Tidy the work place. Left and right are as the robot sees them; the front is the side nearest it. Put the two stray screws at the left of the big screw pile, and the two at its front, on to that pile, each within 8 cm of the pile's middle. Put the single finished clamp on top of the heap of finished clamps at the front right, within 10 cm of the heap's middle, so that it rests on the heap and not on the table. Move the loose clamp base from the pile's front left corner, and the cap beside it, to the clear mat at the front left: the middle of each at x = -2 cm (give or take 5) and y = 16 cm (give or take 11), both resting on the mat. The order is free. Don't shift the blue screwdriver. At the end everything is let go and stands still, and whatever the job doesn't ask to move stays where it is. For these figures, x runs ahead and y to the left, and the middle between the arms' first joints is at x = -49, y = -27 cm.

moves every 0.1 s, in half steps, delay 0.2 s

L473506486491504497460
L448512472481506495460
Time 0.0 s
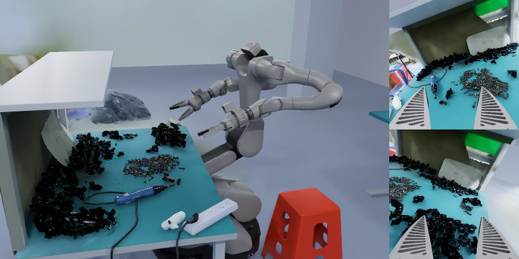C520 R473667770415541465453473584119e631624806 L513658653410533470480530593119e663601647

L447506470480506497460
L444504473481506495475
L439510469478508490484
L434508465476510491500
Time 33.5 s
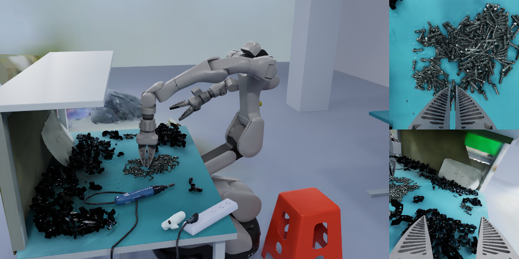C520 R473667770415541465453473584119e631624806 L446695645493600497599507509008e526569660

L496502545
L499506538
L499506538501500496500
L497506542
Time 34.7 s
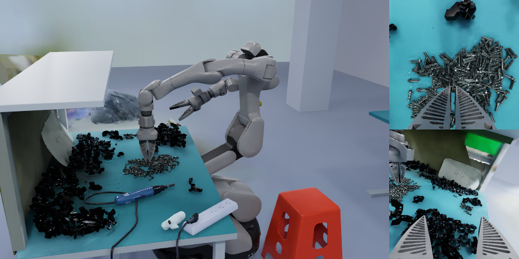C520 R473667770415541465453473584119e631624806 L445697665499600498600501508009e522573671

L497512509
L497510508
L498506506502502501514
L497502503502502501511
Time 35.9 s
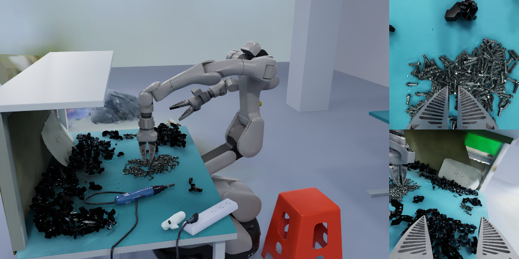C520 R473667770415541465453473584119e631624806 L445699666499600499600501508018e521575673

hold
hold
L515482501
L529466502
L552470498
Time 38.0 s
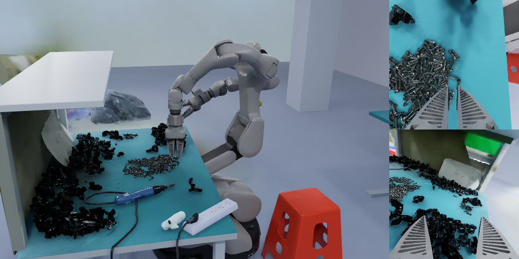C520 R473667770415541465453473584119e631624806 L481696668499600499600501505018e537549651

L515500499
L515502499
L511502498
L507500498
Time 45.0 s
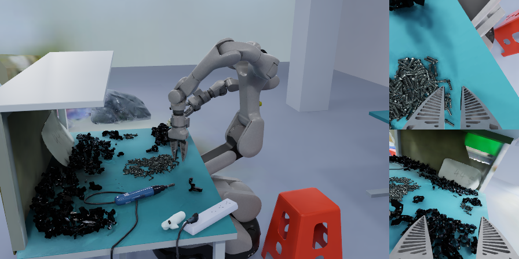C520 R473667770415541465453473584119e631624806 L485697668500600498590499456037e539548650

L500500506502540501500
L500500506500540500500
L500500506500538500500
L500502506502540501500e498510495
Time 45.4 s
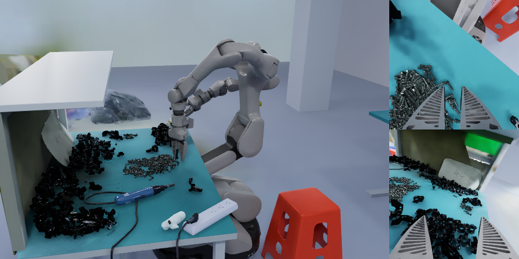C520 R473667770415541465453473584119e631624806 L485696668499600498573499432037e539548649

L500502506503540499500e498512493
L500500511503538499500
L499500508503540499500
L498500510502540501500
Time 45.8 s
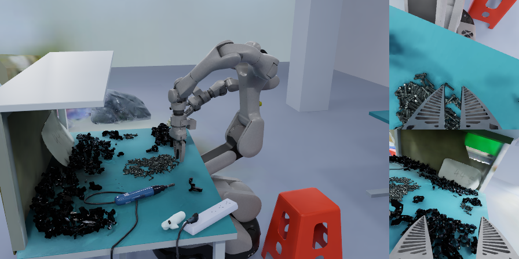C520 R473667770415541465453473584119e631624806 L484697668499600498551499414037e538550649

L498500510502540501500
L500500511503540499500
L501500509503540499500
L501500509503540499500e498510495
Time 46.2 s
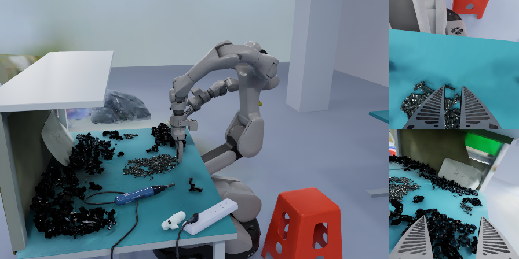C520 R473667770415541465453473584119e631624806 L484697668499600499524499403037e537551650

L502500511503540499500e498512493
L505502508503538499500
L504502508503522499500
L504500508503506499500
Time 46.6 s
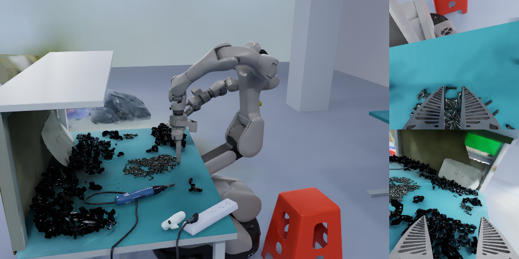C520 R473667770415541465453473584119e631624806 L484697669499600499494499400037e536552650

L499500508
L499498508
L499498508
L497498508
L498498506
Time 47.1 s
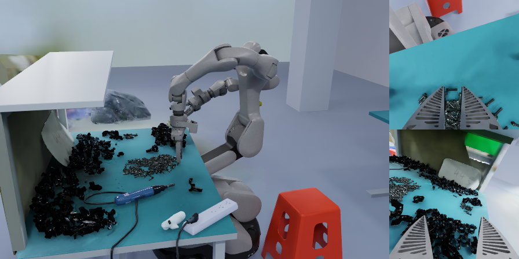C520 R473667770415541465453473584119e631624806 L484697669499600500489500401037e536553650

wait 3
L502506501
L502512501
L502518501
L500520500
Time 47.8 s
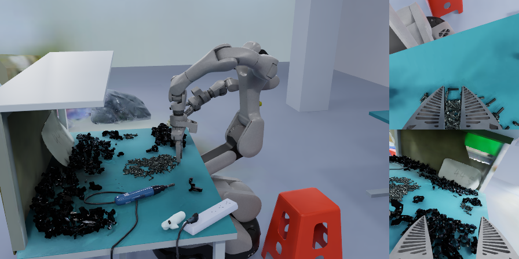C520 R473667770415541465453473584119e631624806 L484697670499600500488500401037e536553650

L500514500
L500512500
L498512499
L499512497
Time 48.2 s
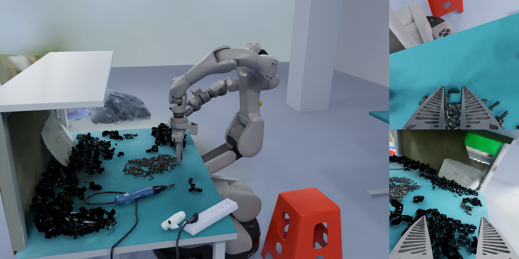C520 R473667770415541465453473584119e631624806 L485700670500600501488501401037e535555650

L497512497
L495512496
L495510496
L494508498
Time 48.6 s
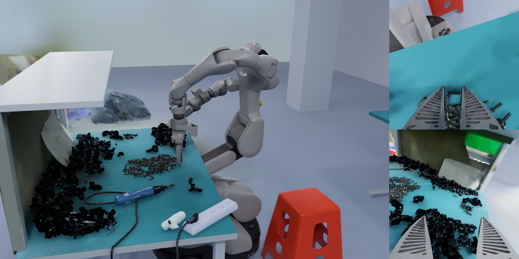C520 R473667770415541465453473584119e631624806 L485702670500600501488501401037e534556650

L494506498
L496504499
L496504499499498502495
L496502499499498502495
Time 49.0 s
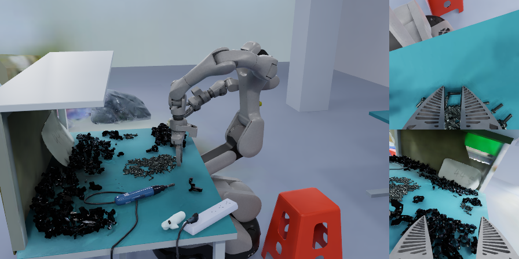C520 R473667770415541465453473584119e631624806 L484703670500600501488500401037e534557651

L496502499499498502495
L496502500500500500495
L496500500500500500495
L498500499499500502495
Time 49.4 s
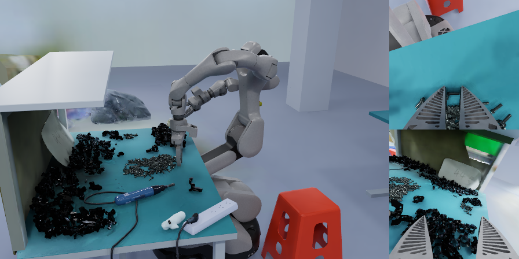C520 R473667770415541465453473584119e631624806 L484703670500600500488500401031e534557650

L500500500499500502495
L500500500500500500495
L498500499500498500495
L499500497500498500508
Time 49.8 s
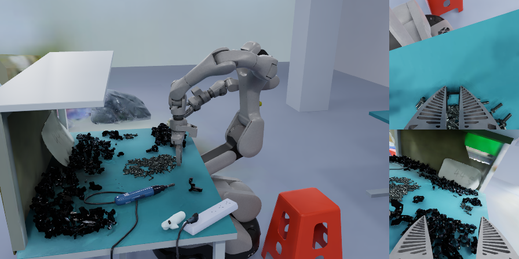C520 R473667770415541465453473584119e631624806 L484703670499600500488500401028e534557651

hold
hold
hold
L499490497
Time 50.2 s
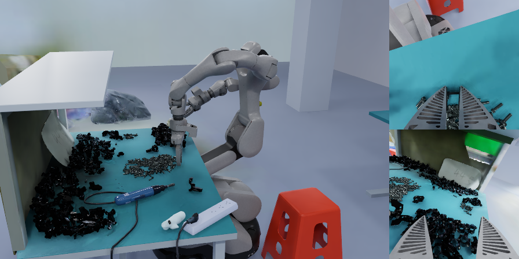C520 R473667770415541465453473584119e631624806 L484703670499600500488500401028e534557651

L500482500
L496468500
L493458502
L463462503501488503500
L436470506500474504500
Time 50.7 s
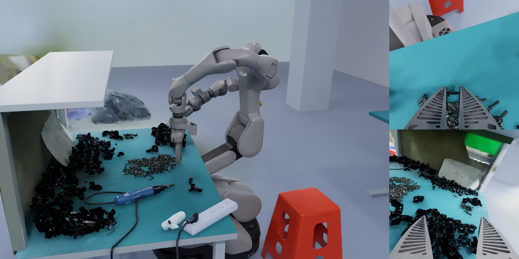C520 R473667770415541465453473584119e631624806 L484699670500600500489500401028e534555651

L425484506500470506500
L424494508500472506500e476526523
L445500505499480504500
L449504507499480504500
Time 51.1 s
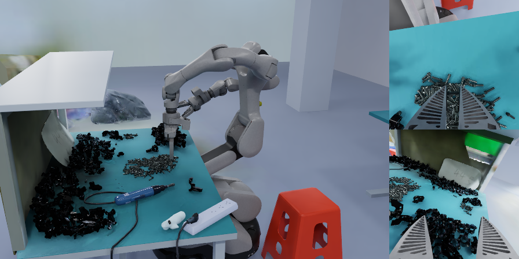C520 R473667770415541465453473584119e631624806 L474694671497600501504501400028e533554655

L444504507500478504500
L446502508500480504500
L457506507501486503500
L465510508502490501500
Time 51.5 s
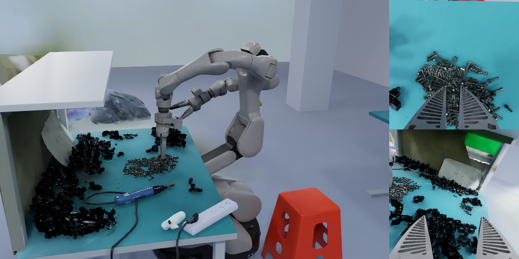C520 R473667770415541465453473584119e631624806 L461694672494600499522501402028e528560660

L476512508500494500500
L482510508500496500500
L485506507
L493508506
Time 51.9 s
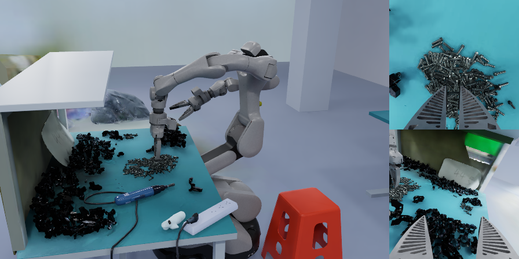C520 R473667770415541465453473584119e631624806 L454695672492600499529501404028e525565664

L500510506
L500510506
L498510506
L498512506
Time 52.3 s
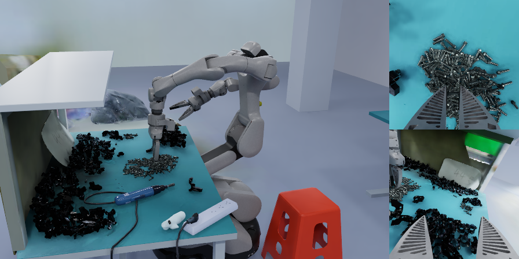C520 R473667770415541465453473584119e631624806 L453697672492600499530501405028e524567665

L498510506
L500506506502500501514
L502502507502500501510
L500500504500500500505
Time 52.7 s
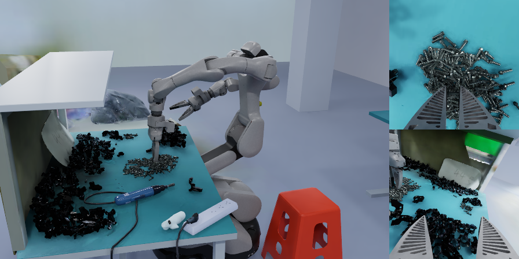C520 R473667770415541465453473584119e631624806 L452699672493600499530501405030e524569666

L497496503
L497496503
hold
hold
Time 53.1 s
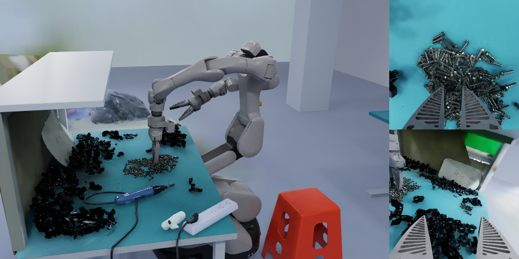C520 R473667770415541465453473584119e631624806 L452699673492600499530501405037e524569666

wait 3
L500482483500494500500
L499466468502488501500
L498474442501478503495
L502490426499470502495
L500498436499474502495
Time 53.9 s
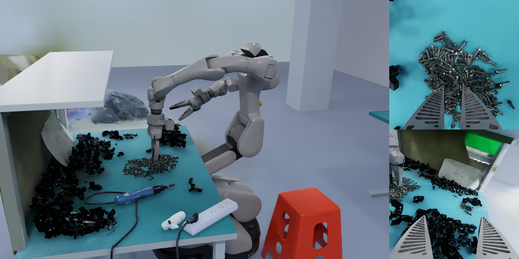C520 R473667770415541465453473584119e631624806 L452695669492600500536502407036e525567664

L498500437501476503495
L499504427501472503495
L499504434499474502495
L501506434499474502495e515512465
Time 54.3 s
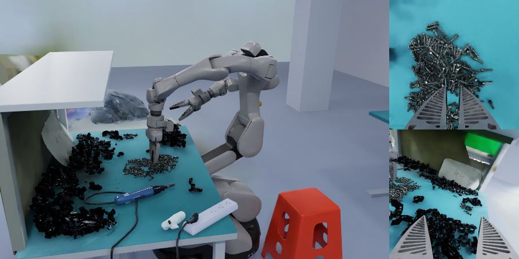C520 R473667770415541465453473584119e631624806 L452694659491600499550504413029e527566658

L501508428499470502495e516514461
L503510433499472502500
L502508443501476503500
L501506445501478503500
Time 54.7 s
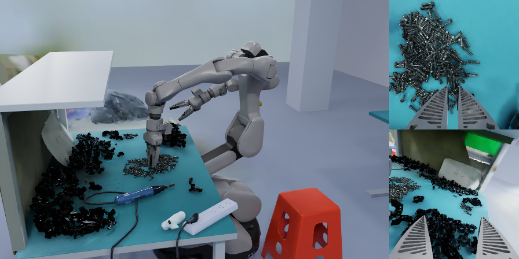C520 R473667770415541465453473584119e631624806 L452694646490599497565504424021e530567652

L503508446500478500500
L504508455500482500500
L503508474500490500500
L502506477500490500500
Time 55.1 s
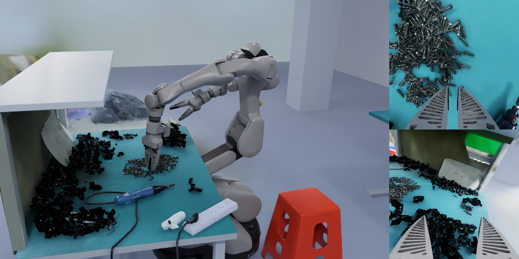C520 R473667770415541465453473584119e631624806 L452694635489599497576506436021e531569648

L503506475500490500500
L503504475499490502500
L501504481500492500500
L501504485500494500500
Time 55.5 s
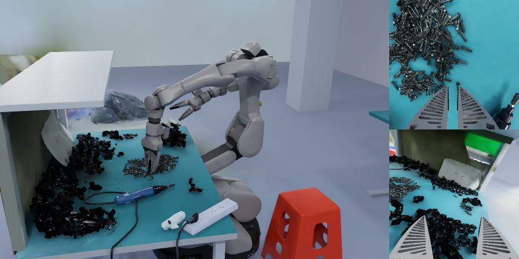C520 R473667770415541465453473584119e631624806 L452695631489599496580507441021e532570648

L503506486500496500500
L503506486500494500500
L501504485500494500500
L503504486
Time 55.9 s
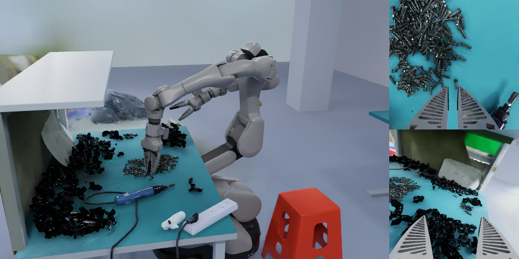C520 R473667770415541465453473584119e631624806 L452695628489599496582507444021e532571647

L503504492
L503506497
L503506497
L503504497
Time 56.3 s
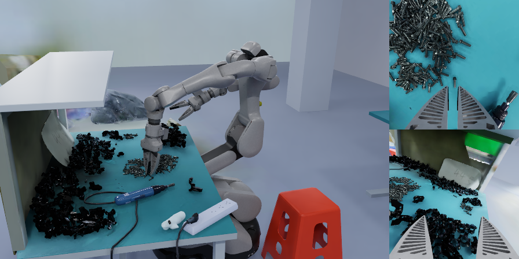C520 R473667770415541465453473584119e631624806 L452695627489599496583507445021e532571647

hold
hold
hold
hold
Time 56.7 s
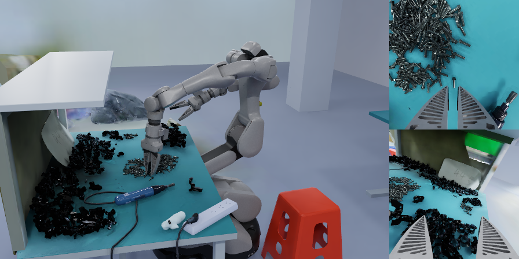C520 R473667770415541465453473584119e631624806 L452695626489599496584507445021e532572647

L506518507500500500496
L512534513498502499500
L510526508
L503520503
L500524500
L501520498
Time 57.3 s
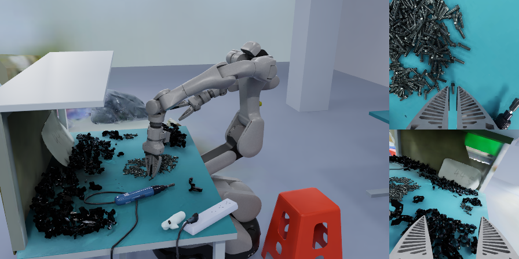C520 R473667770415541465453473584119e631624806 L454700628489599495583506445017e532572646

L501510498
L499502497499500502495
L499502497499500502495
L499500497499500502495
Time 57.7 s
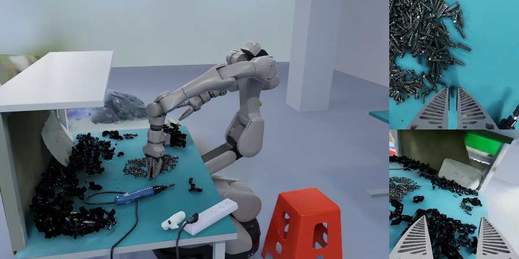C520 R473667770415541465453473584119e631624806 L454703629489599495583507445016e532574646

L496500499499500502495
L496498499500500500495
L494496500499500502495
L497498503500500500495
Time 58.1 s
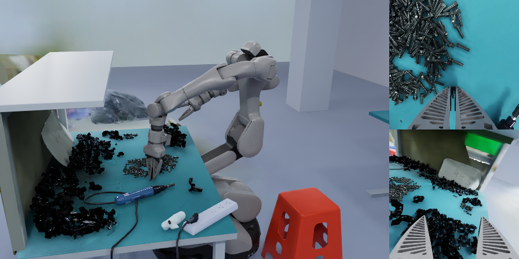C520 R473667770415541465453473584119e631624806 L455703628489599495583506445009e532574646

L497498501500500500495
L498488499500500500508
L501480503
L499468504
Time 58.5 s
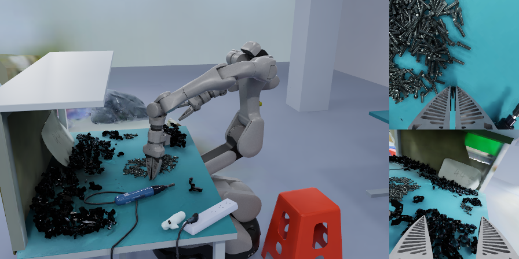C520 R473667770415541465453473584119e631624806 L454703628489599495583506445009e532573646

L497460501
L496472500
L496486500
L497496503
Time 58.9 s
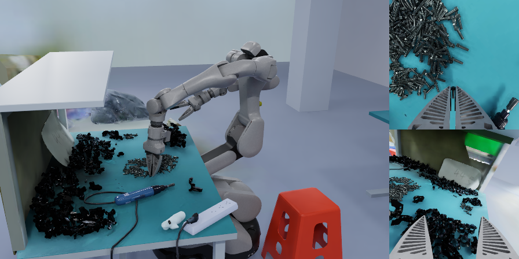C520 R473667770415541465453473584119e631624806 L455698628489599495583506445009e533570645

L499496504
L499496502
L497496501
L498496499
hold
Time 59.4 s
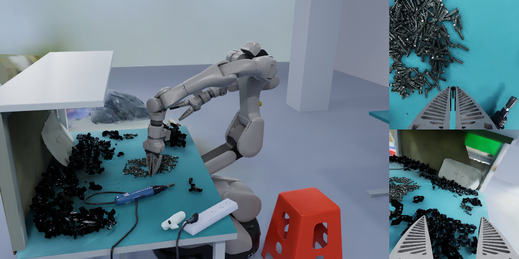C520 R473667770415541465453473584119e631624806 L454697628489599495583506445009e533570645

hold
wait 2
L499498525501500498500
L497498548501500496500
L495496566502502494500
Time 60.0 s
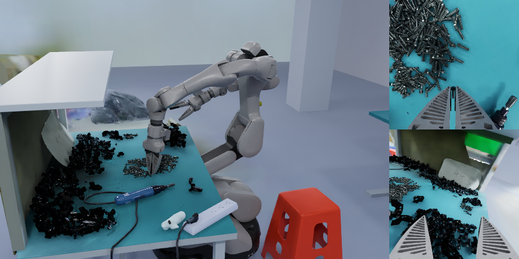C520 R473667770415541465453473584119e631624806 L454697629489599495583506445009e533569646

L494496573503502492500
L497498561502500494500
L498502557502500494500
L498502563502500494500
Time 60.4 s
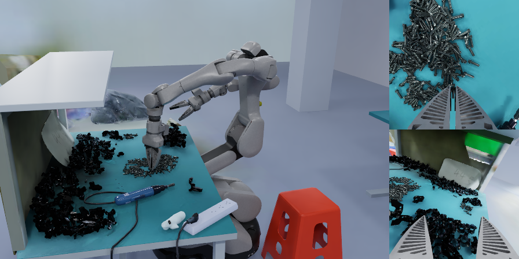C520 R473667770415541465453473584119e631624806 L453695641493600497583504445009e531569649

L497502561502500494500
L500504534
L500506528501500496500
L500506530
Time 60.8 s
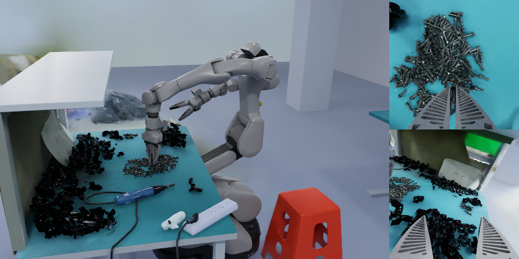C520 R473667770415541465453473584119e631624806 L453694653496600499583502445009e528569654

L500508530501500496500
L502508524
L501506520
L501504515
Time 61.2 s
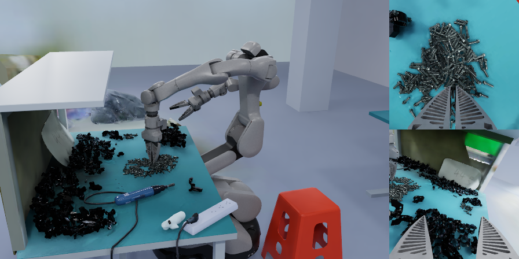C520 R473667770415541465453473584119e631624806 L452695658498600500583501445009e527570656

L502508511
L503512510e492502516
L503514510e491504518
L495508507
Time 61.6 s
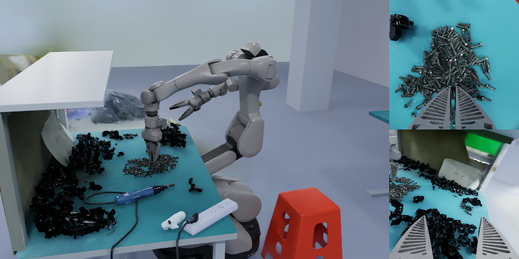C520 R473667770415541465453473584119e631624806 L453696660499600500584501445009e526570658

L495508507
L500510504
L501508503501500498514
L502508501499500497511
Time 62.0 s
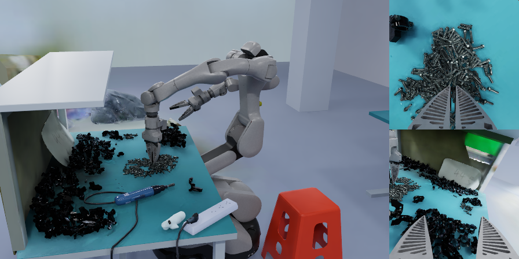C520 R473667770415541465453473584119e631624806 L452697662499600500583501445009e525570660

L504506501500500500506
L503504503
hold
L500502496
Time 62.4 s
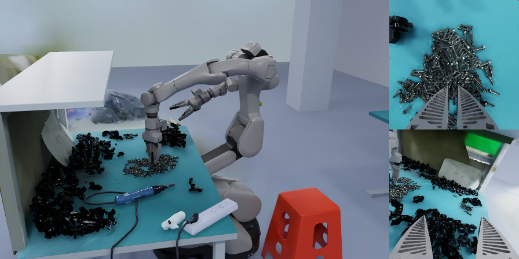C520 R473667770415541465453473584119e631624806 L452698662499600500583501445018e525571661

L500502496
hold
hold
hold
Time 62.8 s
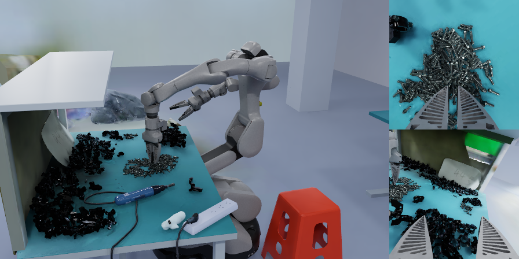C520 R473667770415541465453473584119e631625807 L452698662499600500583501445018e525570660

R494504483508486501460 L503474499
R485508465519472501460 L505448498
R482506463520472503460 L521440484
R481498465518474504475 L538446471
R485502471516478504484 L541454470
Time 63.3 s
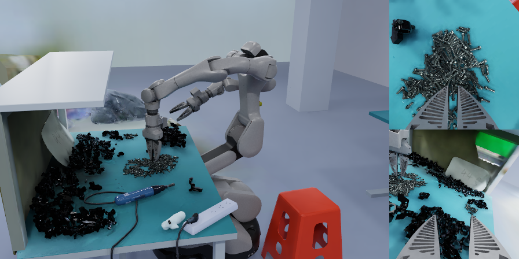C520 R472668765420544459443467575071e626631812 L454692661499600500583500445018e527566658

R484504473515480506500 L542462467
R484506473516478504500 L549470460
R486506475516478504500 L551472459
R484502475517480506500e442534530 L552472462
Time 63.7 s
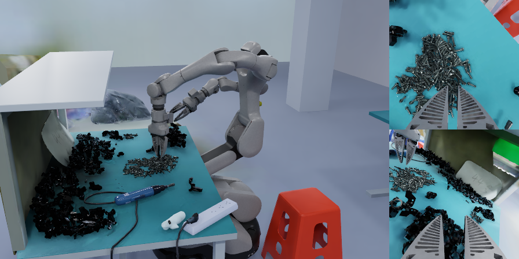C520 R470669760425546453434459563049e617639820 L462686656499600500583500445018e533557651

R484504475517480506500e438532528 L552472462
R485504471516480504500 L552472464
R484504475518480504500 L552474464
R484504475519480507500 L552474462
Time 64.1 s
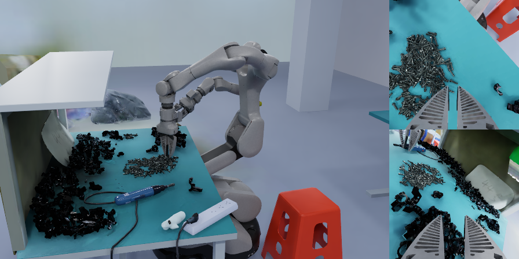C520 R468670754432551447426450545049e604646827 L474681646500600499583500445018e544550642

R486504475517480506500 L551474466
R486506469521476506500 L550472467
R480506467525472507500 L554472464
R485502477515482506500e434510516 L533482480
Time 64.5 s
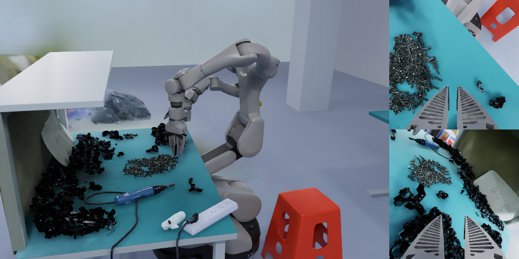C520 R465672748439556444423443528049e590650834 L485677638499600499584500445018e555545636

R484500479517484506500 L510490497e507488505
R487506467523476506500 L503496503e494490511
R478504466527472508500 L498494506
R475502469527472508500 L499496504
